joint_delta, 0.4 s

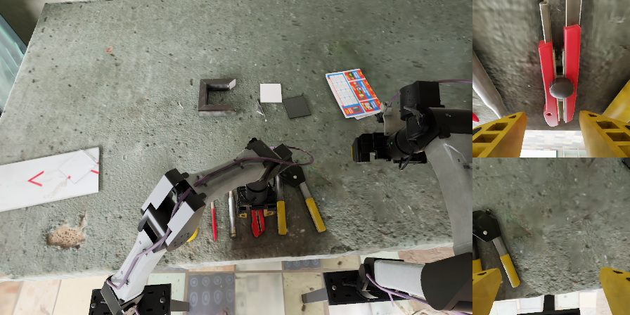R joints -8 79 78 -72 0 -3, 282 -349 216, 29 -4 -95, -9 -100 1, 93. L joints -54 134 108 -75 12 -53, 210 -37 38, -28 2 -96, 1 -100 -2, 52. Camera -40 18 847, 48 -1 -88, -7 -100 -2

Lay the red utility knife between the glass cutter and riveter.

R500500500500500500501 L551248376466392522542
